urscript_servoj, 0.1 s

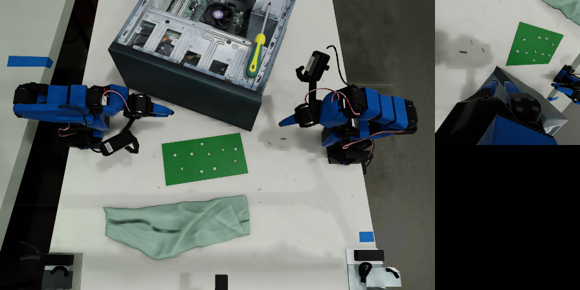R joints 6 -71 58 66 32, 3 -149 108, 1 61 -79, -45 71 54, 10. L joints -9 -75 86 23 -9, 23 118 85, 12 -83 -55, 15 56 -82, 20. Camera -266 5 678, 34 -2 -94, 5 -100 4
servoj([0.1037, -1.2451, 1.0051, 1.1525, 0.5512]) # right
rq_move(232) # right
servoj([-0.1517, -1.3164, 1.4942, 0.4098, -0.1540]) # left
rq_move(210) # left

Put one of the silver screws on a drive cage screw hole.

servoj([0.1368, -1.0243, 0.6999, 1.2466, 0.5147]) # right
rq_move(255) # right
servoj([-0.1203, -0.9997, 1.4011, 0.1934, -0.1616]) # left
rq_move(216) # left
